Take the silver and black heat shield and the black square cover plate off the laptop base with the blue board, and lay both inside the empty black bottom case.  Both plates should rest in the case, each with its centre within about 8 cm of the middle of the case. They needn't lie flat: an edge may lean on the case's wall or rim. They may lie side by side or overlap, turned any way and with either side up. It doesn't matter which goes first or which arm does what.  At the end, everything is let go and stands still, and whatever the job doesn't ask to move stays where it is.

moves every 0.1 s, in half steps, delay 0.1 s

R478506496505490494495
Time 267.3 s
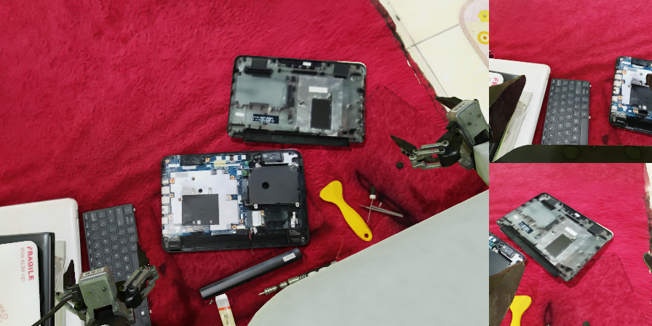C574 R569746341447560559575501567102e651648234 L448743284477557579596500528102e486667143

R455512492510482489495
R422516487513470482490
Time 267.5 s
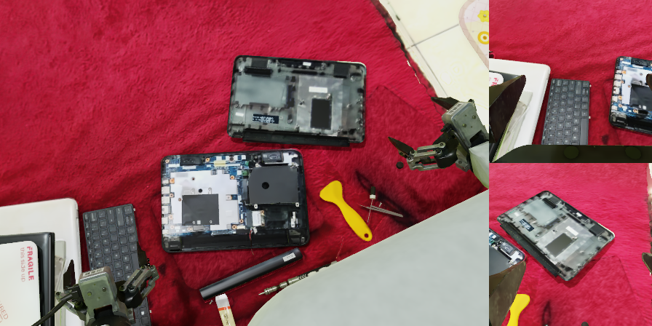C574 R565747340446561558570495571098e652649237 L448743284477557579596500528102e486667143

R399522483517462477492
R384518483520458476487
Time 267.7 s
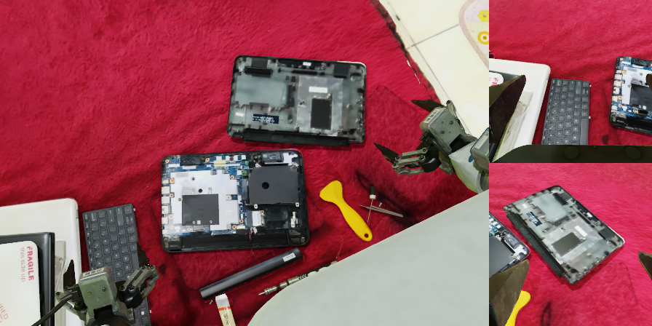C574 R556750338444562554559483579092e651653242 L448743284477557579596500528102e486667143

R381522479521456475491
R379520480520456476487
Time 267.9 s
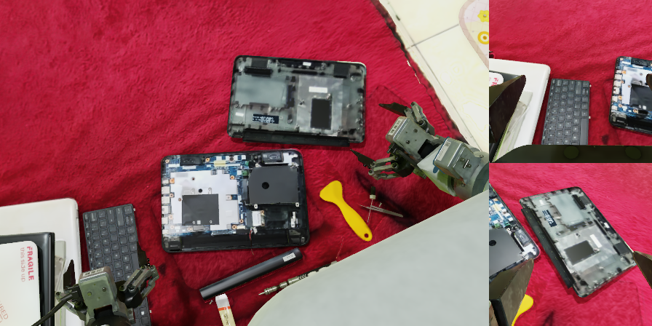C574 R545754336442565550543472586084e650658249 L448743284477557579596500528102e486667143

R381520481520456476491
R382522482521456475486
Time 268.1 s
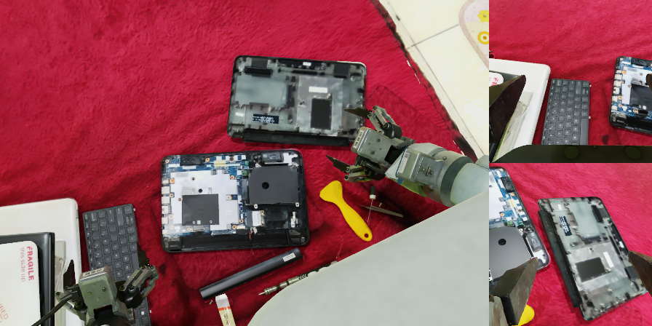C574 R533756333441566546526462589077e647664256 L448743284477557579596500528102e486667143

R387526482521456475490
R385526481521456475486
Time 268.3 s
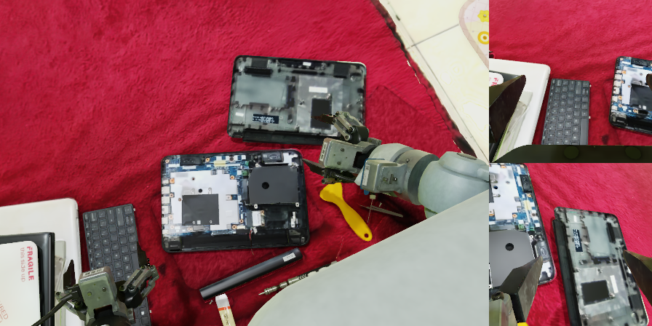C574 R522759331440569541507453588069e642670263 L448743284477557579596500528102e486667143

R387528482521456475491
R386528484521456475487
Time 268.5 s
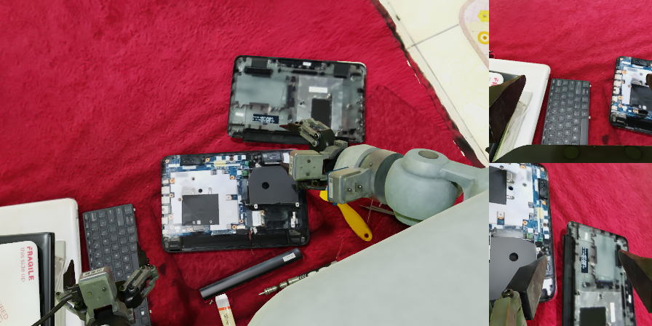C574 R511761329441572537488446584061e636676271 L448743284477557579596500528102e486667143

R390528485522458473491
R400532488522458473487e411552562
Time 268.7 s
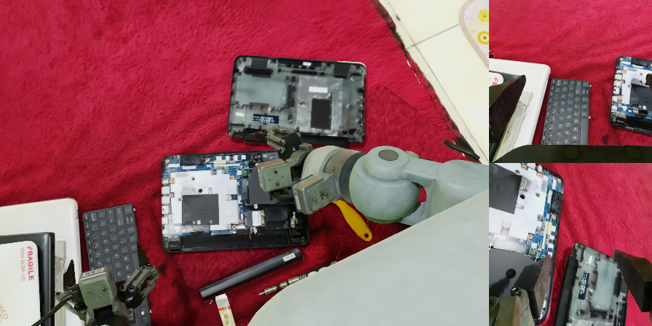C574 R500765327443575534470442576054e627682278 L448743284477557579596500528102e486667143

R408536489519456474491e409544556
R419554497519458474487
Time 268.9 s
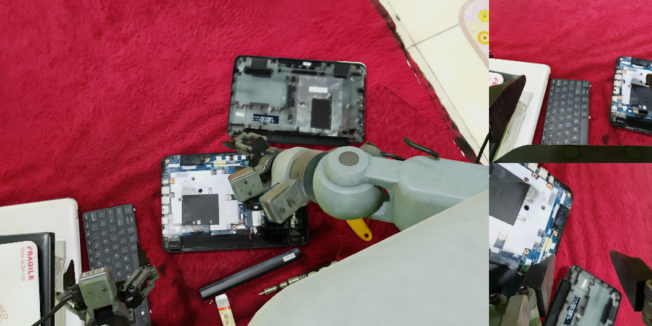C574 R490768325445578531452441565047e618687284 L448743284477557579596500528102e486667143

R426564507521460475491
R452566508515470478491
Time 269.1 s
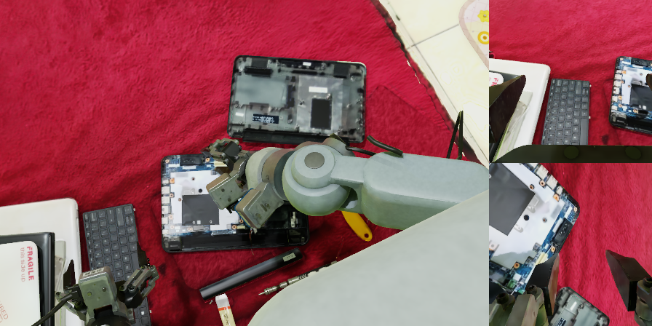C574 R482774326448580529438441552040e610690289 L448743284477557579596500528102e486667143

R472560511513476482494
R493538510508488488500e472508507
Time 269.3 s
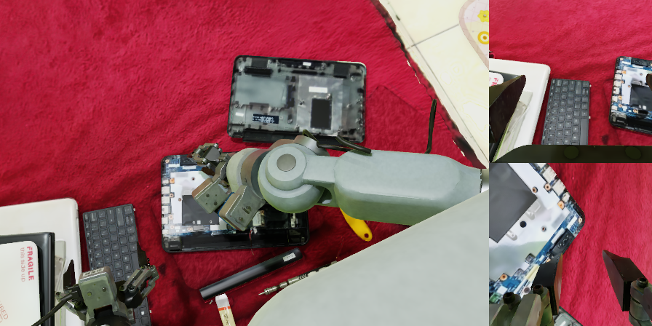C574 R479779327450582528431443543036e604691292 L448743284477557579596500528102e486667143

R500516504e492506494
R504504502
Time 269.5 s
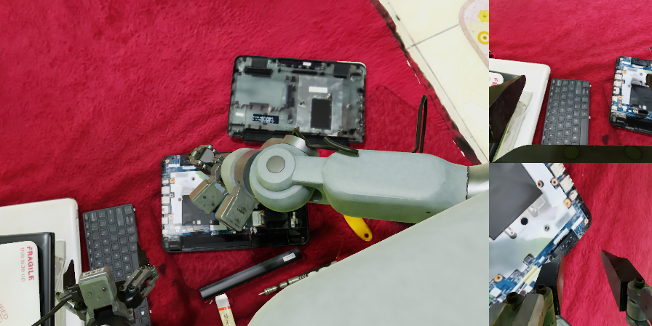C574 R478781327451582528429443542034e602691293 L448743284477557579596500528102e486667143

R504504502
R504504502
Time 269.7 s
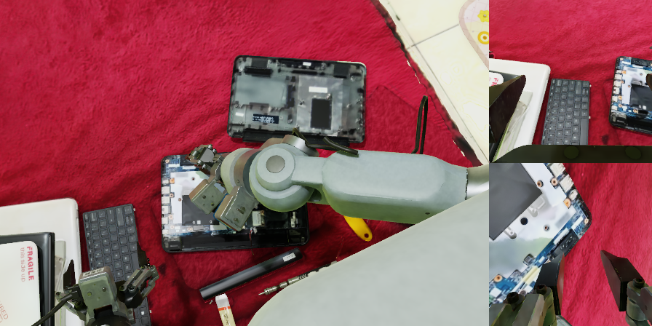C574 R479781327451582528429443542034e602692293 L448743284477557579596500528102e486667143

R504504502
hold
hold
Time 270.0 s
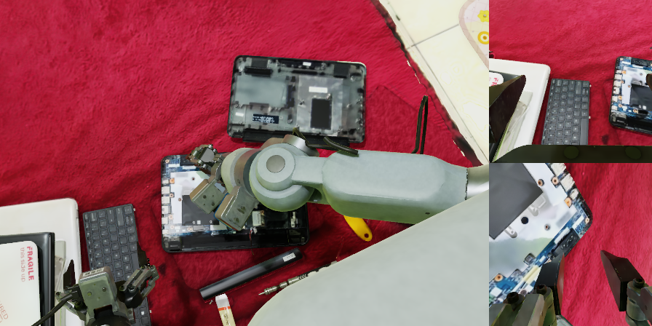C574 R479781327451583528429444542034e601692292 L448743284477557579596500528102e486667143

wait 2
R500516513
R501532527
R501538529
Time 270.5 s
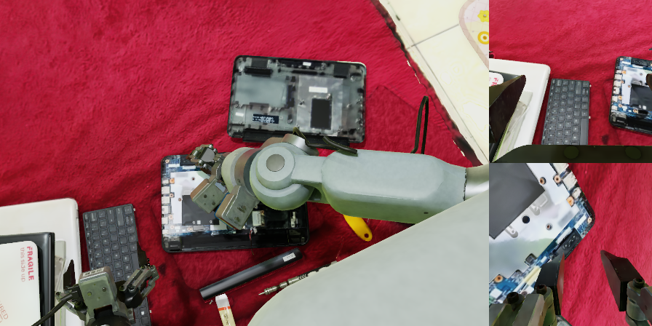C574 R479785329451583528429444542034e601692293 L448743284477557579596500528102e486667143

R501538525
R498534513
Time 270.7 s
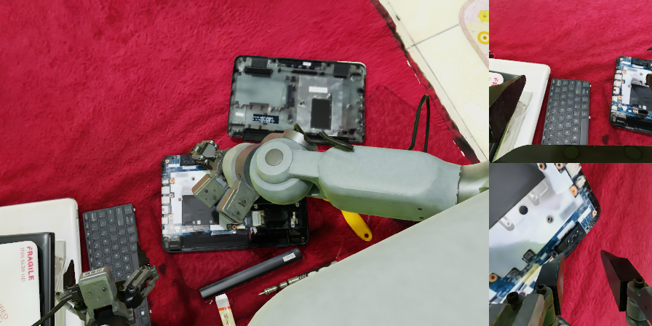C574 R479788331451583528429444542034e599692293 L448743284477557579596500528102e486667143

R500530504
R499522497
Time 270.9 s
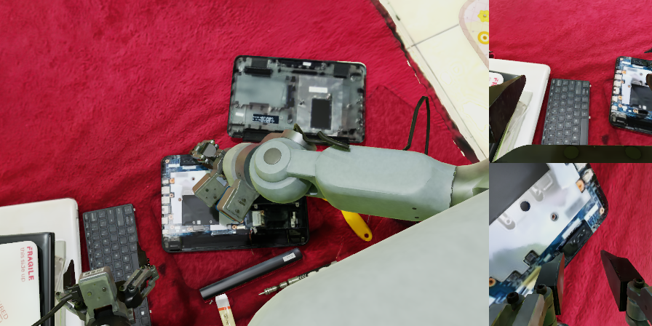C574 R479791332451583528429444542034e598693292 L448743284477557579596500528102e486667143

R501518494
R502510487
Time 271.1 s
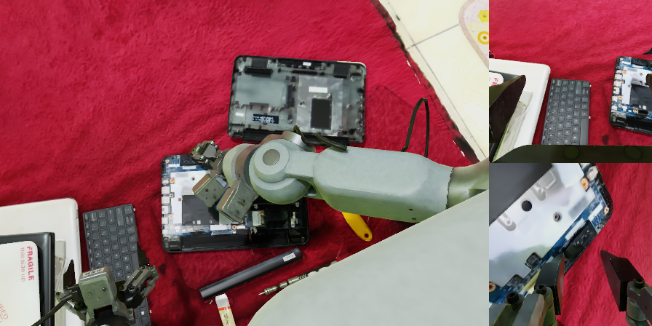C574 R479793332451583528429444542034e597693292 L448743284477557579596500528102e486667143

R501504485
R502502468
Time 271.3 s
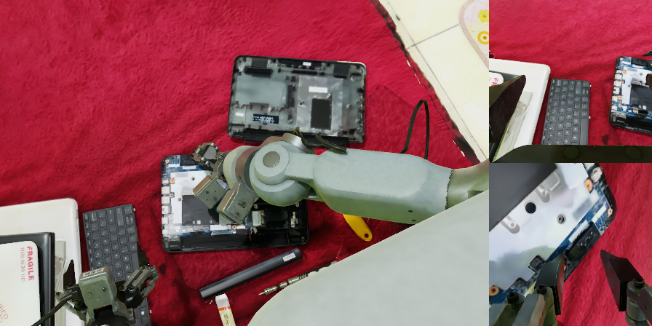C574 R479793332451582529429443542034e597694291 L448743284477557579596500528102e486667143

R503502451
R501502441
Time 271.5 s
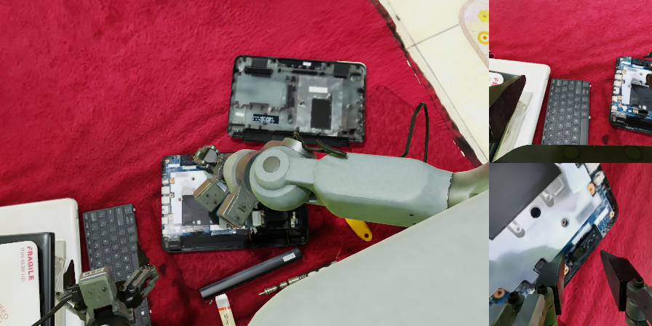C574 R479793328451582529429443542034e598694290 L448743284477557579596500528102e486667143

R502502444
R503502446
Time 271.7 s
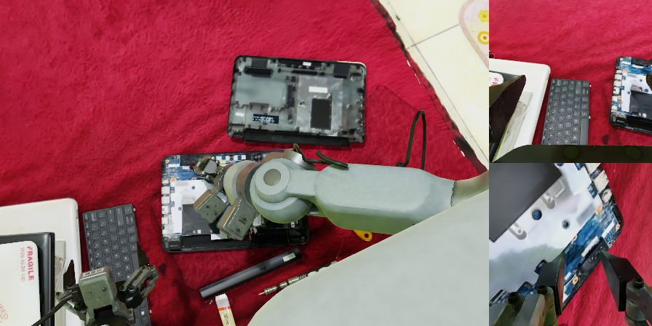C574 R480793324451582529429443542034e599694288 L448743284477557579596500528102e486667143

R504502444
R504502444
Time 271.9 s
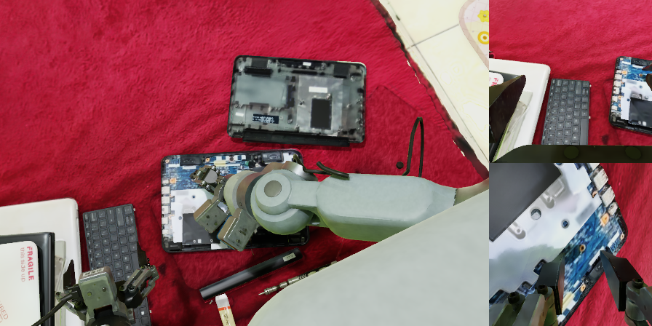C574 R480793320451582529429443542033e600695286 L448743284477557579596500528102e486667143

R504502444
R504490455
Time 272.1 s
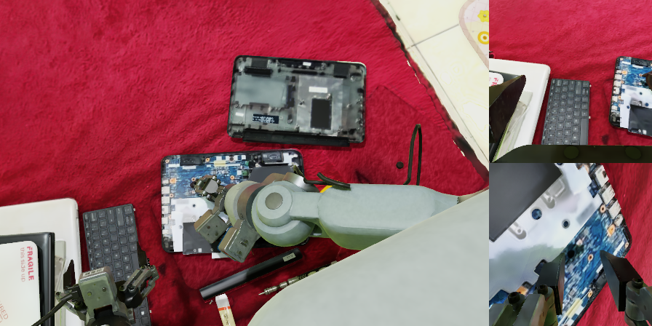C574 R480793315451582529429443542033e601695285 L448743284477557579596500528102e486667143

R502478463e515502474
R505466456499488506500e536494480
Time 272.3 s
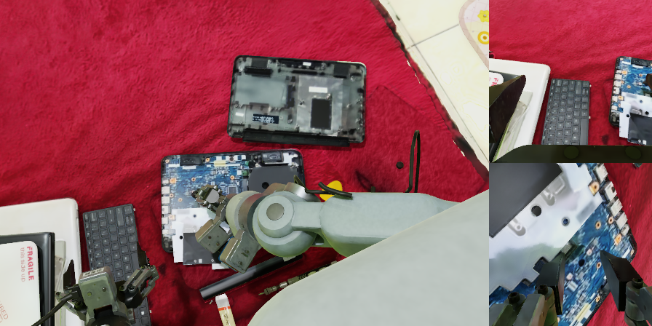C574 R482792311452583529428444542033e602695283 L448743284477557579596500528102e486667143

R510458443499478511500
R513468455501480507500
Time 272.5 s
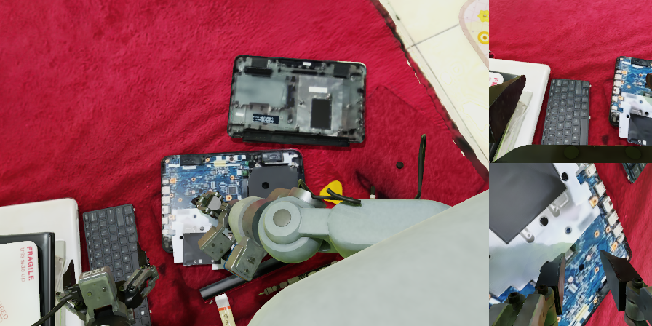C574 R483789306448582525427442537033e606694282 L448743284477557579596500528102e486667143

R520478454502480510500
R532484447503476512500
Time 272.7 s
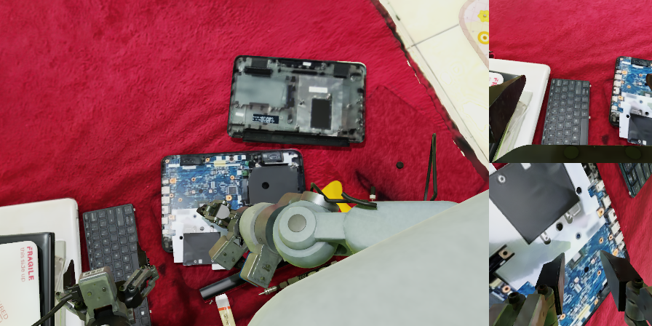C574 R484786303443579522427439531033e612691282 L448743284477557579596500528102e486667143

R547496443501476507500
R541496446501478507500
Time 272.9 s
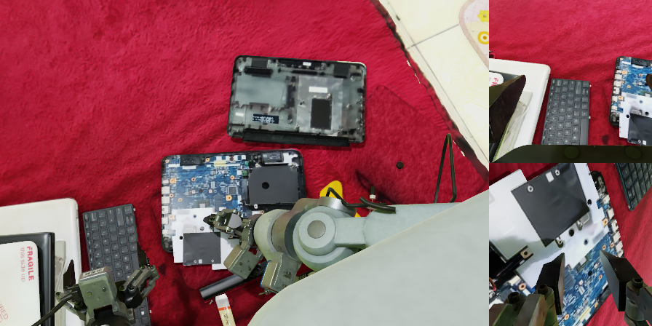C574 R490787297440578517426437524033e617688283 L448743284477557579596500528102e486667143

R535494455502478510500
R535500459501482507500
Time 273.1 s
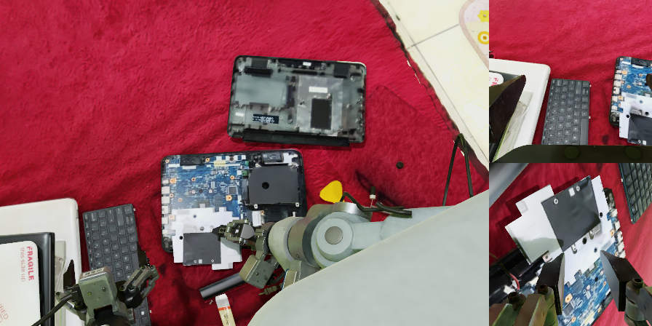C574 R494787293436576513426435517033e622685283 L448743284477557579596500528102e486667143

R529498467502486505500
R512496479500492504500
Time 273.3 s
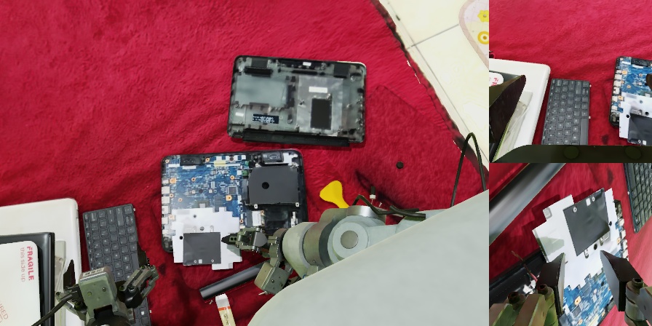C574 R497787290434575510427433513033e625683284 L448743284477557579596500528102e486667143

R509502486500492504500
R507508490500492504500
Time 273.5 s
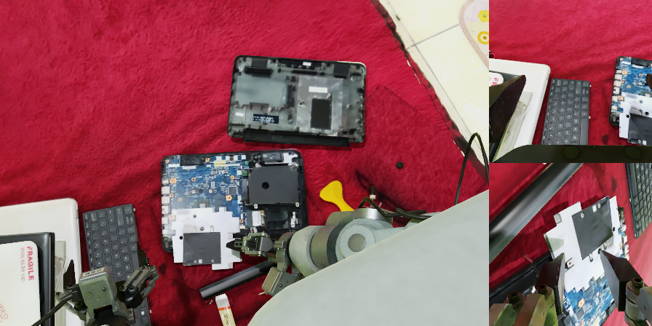C574 R497786288432573508428432511033e626682284 L448743284477557579596500528102e486667143

R517518493502492501500
R513514495502494501500
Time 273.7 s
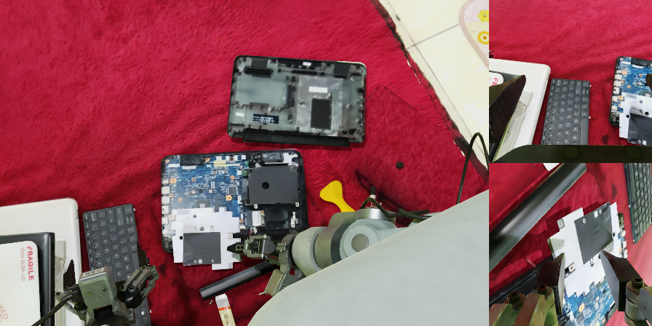C574 R499788287432573507428431509033e626682284 L448743284477557579596500528102e486667143

R511510496499494502500
R510510498501494503500
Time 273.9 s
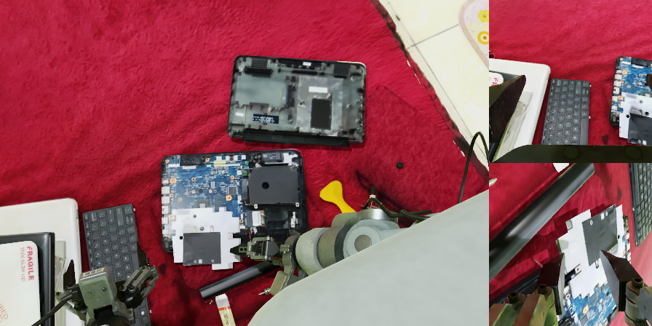C574 R500789286431572505428431508033e626681285 L448743284477557579596500528102e486667143

R511510501502494501500e504498495
R512510494502494501500
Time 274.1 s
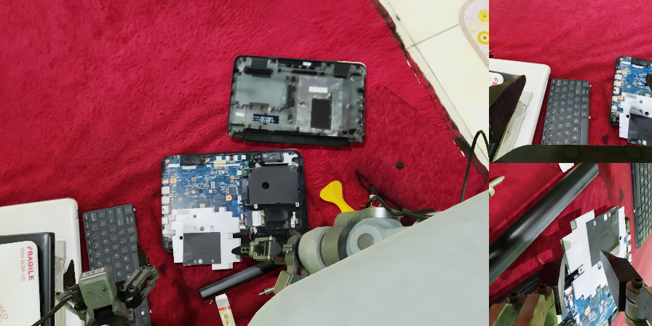C574 R501790286431572504428431505033e627681284 L448743284477557579596500528102e486667143

R505506498
R503502499
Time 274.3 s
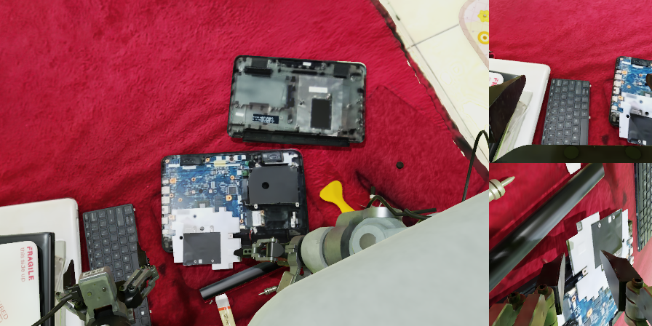C574 R501791286430572504428430504033e627681284 L448743284477557579596500528102e486667143

hold
hold
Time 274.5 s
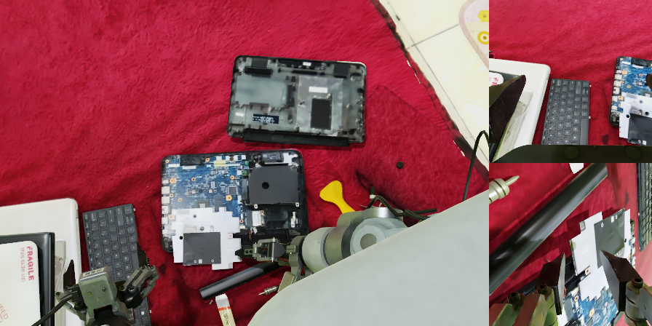C574 R502791286430572504428430504033e627681284 L448743284477557579596500528102e486667143

hold
R490508498
R479516497497502501500
R475520497
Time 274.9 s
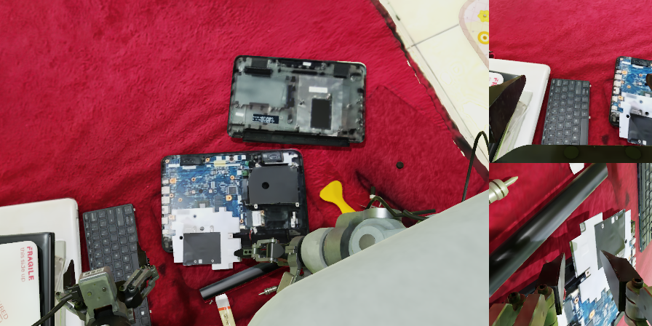C574 R500793286430572503429430505033e625682283 L448743284477557579596500528102e486667143

R477518502
R485514504
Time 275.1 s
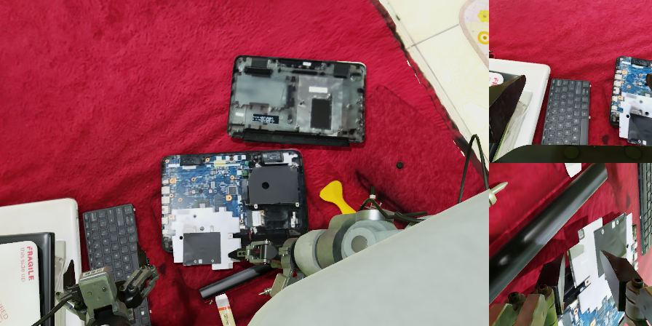C574 R497794286430572503429430506033e623684283 L448743284477557579596500528102e486667143

R490510502
R496506500
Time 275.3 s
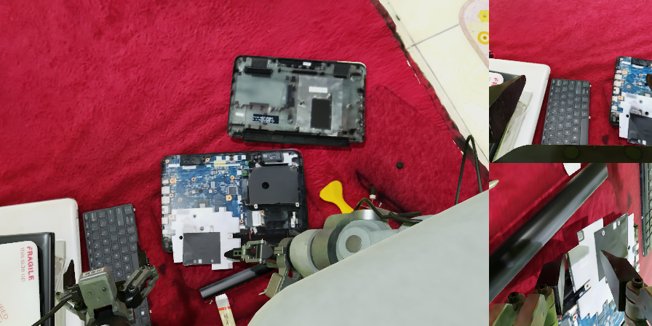C574 R497795286430572503429430506033e622685283 L448743284477557579596500528102e486667143

R496502500
R497502501502500501466
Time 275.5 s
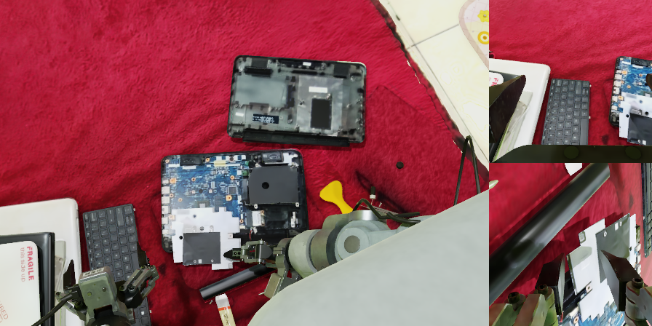C574 R496796286430572503429430506033e621685283 L448743284477557579596500528102e486667143

R497500501502500501466
R500500500500500500477
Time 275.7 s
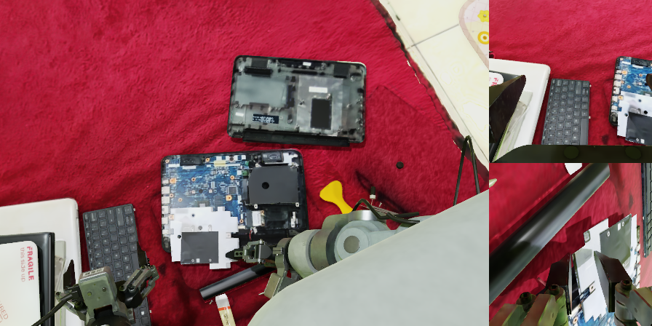C574 R496795286430571504429430505016e621685283 L448743284477557579596500528102e486667143

R502502501498500499484
R502502501500500500484
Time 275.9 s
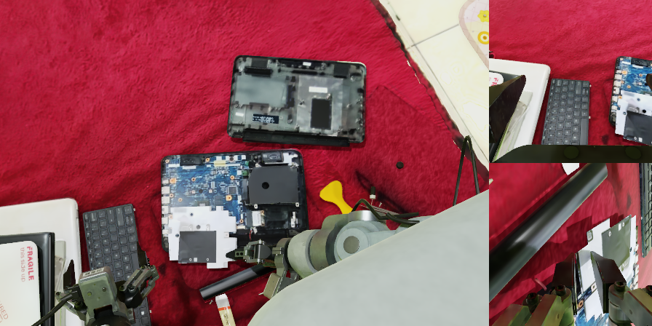C574 R496795286430571503429430506016e621685283 L448743284477557579596500528102e486667143

R502502501501500498484
R503492499
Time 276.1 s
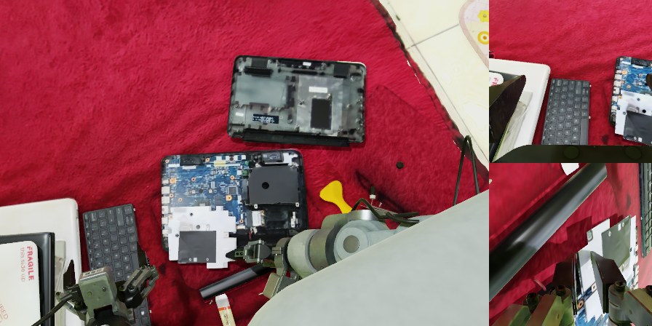C574 R496795286430571504429430505016e621685283 L448743284477557579596500528102e486667143

R504482500
R497462501
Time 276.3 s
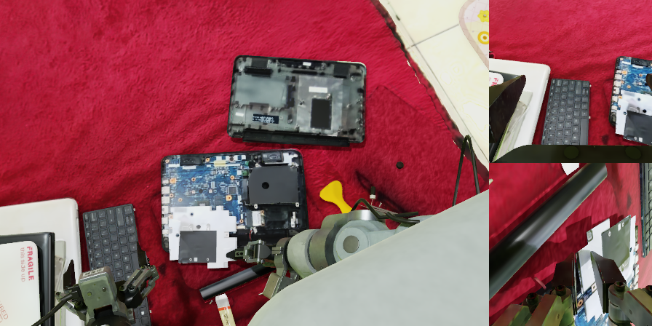C574 R496794286431572504428430505015e622685283 L448743284477557579596500528102e486667143

R489446499
R478436500
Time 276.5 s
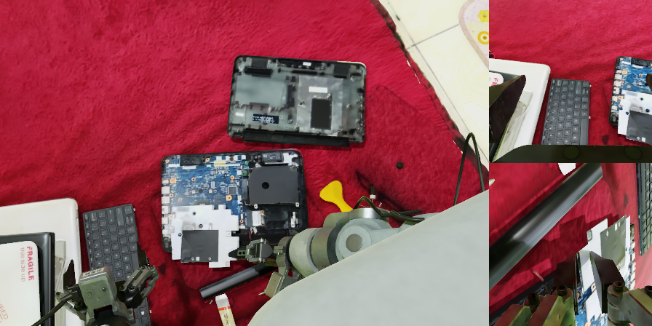C574 R496790286431573504428431505012e624683284 L448743284477557579596500528102e486667143

R473434501500500504488
R466436502500500504490
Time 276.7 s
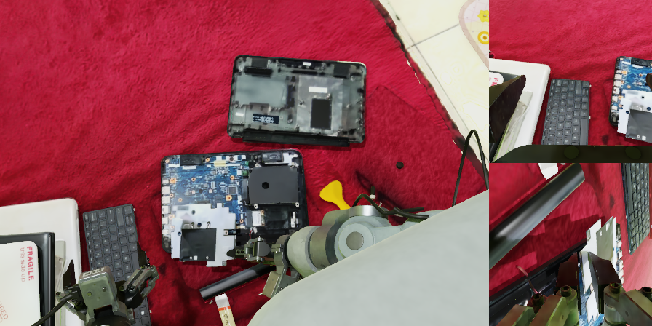C574 R495785286431572503428431505009e625682285 L448743284477557579596500528102e486667143

R461438503501500503491
R454440505501500503493
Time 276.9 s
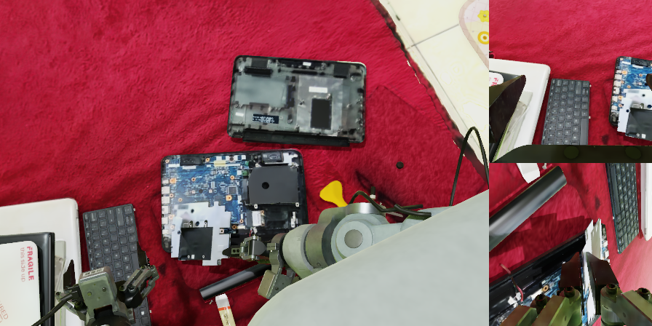C574 R492780286432573504427432505006e625682285 L448743284477557579596500528102e486667143

R448442506500500504494
R457442517
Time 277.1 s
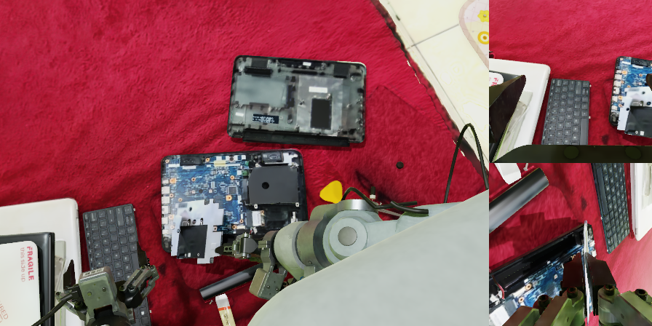C574 R488775286431573503428431505003e624683286 L448743284477557579596500528102e486667143

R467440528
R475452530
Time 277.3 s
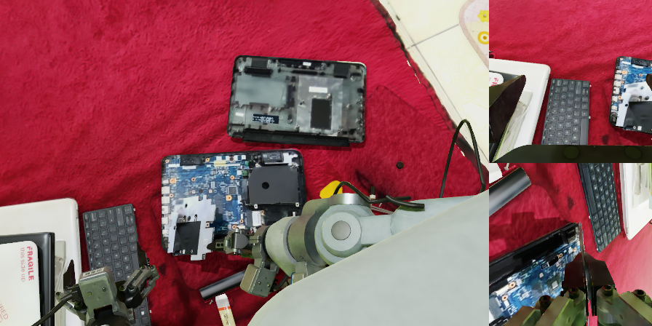C574 R486771289432573503427432506003e623683288 L448743284477557579596500528102e486667143

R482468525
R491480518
